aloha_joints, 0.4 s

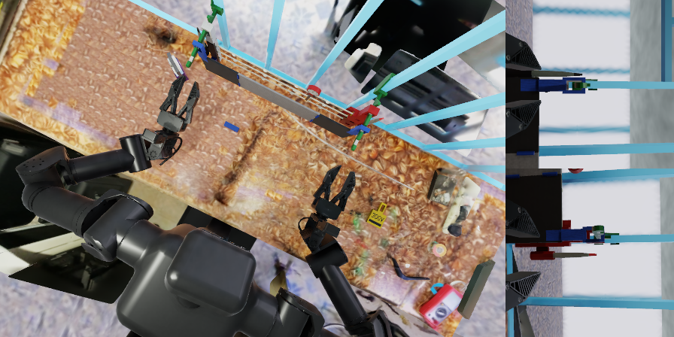R joints 7 -75 42 -133 -38 -25 -55, 431 -240 193, 100 7 -1, 7 -100 -1, 42. L joints 40 67 -8 -125 28 -36 52, 412 335 214, 98 8 17, 8 -100 -1, 37. Camera 295 32 996, -1 -1 -100, 52 -86 0
[0.691, 1.177, -0.145, -2.188, 0.495, -0.637, 0.900, 0.36, 0.127, -1.316, 0.725, -2.327, -0.655, -0.432, -0.954, 0.41]

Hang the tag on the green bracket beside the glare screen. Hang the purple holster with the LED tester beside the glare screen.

[0.890, 1.241, -0.016, -2.177, 0.534, -0.711, 0.875, 0.37, 0.190, -1.503, 0.703, -2.390, -0.804, -0.499, -0.954, 0.56]
